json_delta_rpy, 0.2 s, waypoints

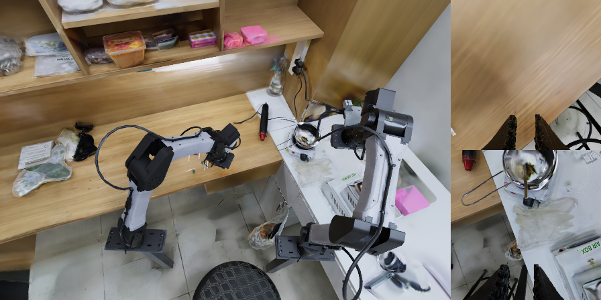R 271 -355 322, 47 1 -89, -2 -100 -3, 20. L 321 6 45, 17 -16 -97, -41 -91 8, 16. Camera -176 -2 917, 55 0 -84, 4 -100 3

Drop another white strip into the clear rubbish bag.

{"right": {"position": {"x": -0.1, "y": -0.1, "z": -0.2}, "rotation": {"roll": -0.1, "pitch": -0.1, "yaw": 0.0}}, "left": {"position": {"x": 3.2, "y": 48.1, "z": 3.3}, "rotation": {"roll": 2.6, "pitch": 3.5, "yaw": 8.1}, "grip": 0.18}}
